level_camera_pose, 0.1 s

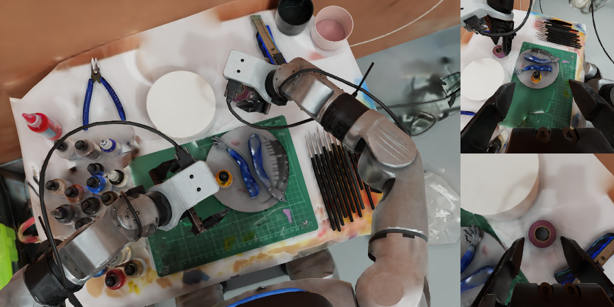R 25 844 255, -50 85 17, 33 0 95, 56. L -34 736 66, 60 73 33, 49 -1 -87, 82. Camera 866, 0 99 16, 100 0 0
R506711314450585517533500595056 L491684266560573533549499413082

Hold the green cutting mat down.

R506707314449584517533501595058 L491686266558575532549499413082
